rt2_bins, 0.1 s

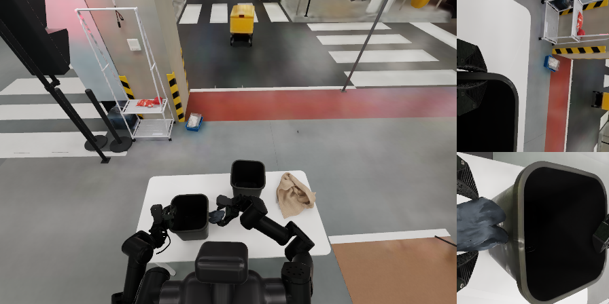R 398 48 190, 4 61 -79, 100 -3 2, 70. L 452 309 218, 84 0 -54, 4 -100 7, 10. Camera -51 -27 1299, 64 0 -77, -1 -100 -2

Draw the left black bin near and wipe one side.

0 128 129 114 128 128 128 177 128 128 128 128 128 128 255
